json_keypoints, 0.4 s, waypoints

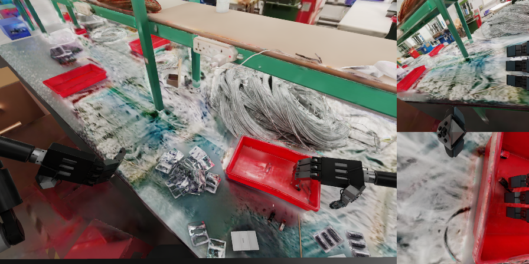R 387 -492 37, -6 -25 -97, -87 -46 17, 114, tips -111 -41 144, -157 -166 120, -133 -191 130, -108 -212 122. L 464 420 198, 89 31 -35, 31 -95 -5, 114, tips -111 41 144, -161 174 130, -136 197 129, -109 215 122. Base. Camera 41 -2 768, 69 1 -72, 0 -100 -1
{"right": {"points": [394.0, -461.6, 152.7, 445.6, -461.2, 25.3, 328.9, -522.8, 48.3], "thumb": [-111.3, -41.0, 143.9], "index": [-156.5, -166.0, 120.2], "middle": [-133.0, -191.4, 129.7], "ring": [-107.6, -211.7, 121.8]}, "left": {"points": [358.0, 383.1, 239.9, 485.1, 356.1, 195.0, 443.8, 483.4, 201.6], "thumb": [-111.4, 41.4, 144.1], "index": [-160.7, 174.1, 129.9], "middle": [-136.0, 196.8, 129.3], "ring": [-108.7, 214.8, 121.7]}, "base": [0.0, 0.0, 0.000]}

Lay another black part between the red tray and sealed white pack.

{"right": {"points": [409.9, -436.6, 157.2, 461.1, -436.2, 29.9, 344.5, -497.0, 52.7], "thumb": [-111.3, -41.2, 143.8], "index": [-157.2, -167.1, 122.0], "middle": [-133.8, -192.4, 129.8], "ring": [-107.8, -211.9, 121.8]}, "left": {"points": [357.0, 383.8, 239.3, 484.2, 357.1, 194.4, 442.8, 484.4, 201.7], "thumb": [-111.5, 41.5, 144.0], "index": [-160.5, 173.9, 130.0], "middle": [-135.4, 196.1, 129.7], "ring": [-108.7, 214.7, 121.7]}, "base": [0.0, 0.0, 0.001]}
